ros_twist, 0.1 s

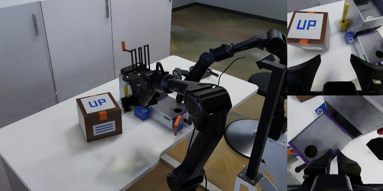R 333 -68 78, 34 32 -88, 69 -72 0, 14. L 328 190 152, 55 -16 -82, -29 -96 0, 81. Camera -366 801 762, 63 -58 -52, -68 -73 0

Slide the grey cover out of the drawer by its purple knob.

right_twist: {linear: {x: -0.002, y: -0.088, z: -0.006}, angular: {x: 0.00, y: 0.00, z: 0.00}}
right_gripper: {position: 0.003}
left_twist: {linear: {x: 0.000, y: 0.000, z: 0.000}, angular: {x: 0.00, y: 0.00, z: 0.00}}
left_gripper: {position: 0.082}
